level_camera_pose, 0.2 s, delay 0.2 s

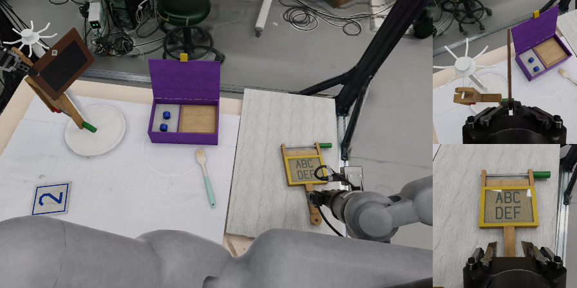R 294 813 264, -2 90 44, 100 0 5, 42. L -384 459 413, 19 93 32, 86 0 -52, 5. Camera 872, 0 88 47, 100 0 0
R574703316498590544600500505042 L404615353519593532586500448005

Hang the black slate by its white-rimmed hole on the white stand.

R573703316498590544600500505042 L402614356517594529586500449000
